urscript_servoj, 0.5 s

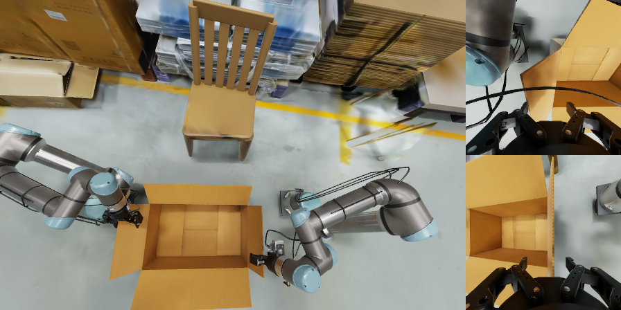R joints 200 -115 120 -110 -96 -68, -227 -227 399, 1 27 -96, -4 -96 -27, 87. L joints -25 -147 138 -97 -121 64, -82 373 376, -56 1 -83, -4 -100 2, 88. Camera 3 -4 1330, 25 -12 -96, -3 -99 11
servoj([3.4971, -2.0110, 2.1003, -1.9128, -1.6757, -1.1850]) # right
rq_move(2) # right
servoj([-0.4330, -2.5729, 2.4161, -1.6850, -2.1092, 1.1124]) # left
rq_move(0) # left

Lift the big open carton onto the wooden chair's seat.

servoj([3.4667, -1.9620, 2.0931, -1.9009, -1.6507, -1.2103]) # right
rq_move(0) # right
servoj([-0.7081, -2.4535, 2.2884, -1.5830, -1.8356, 0.8768]) # left
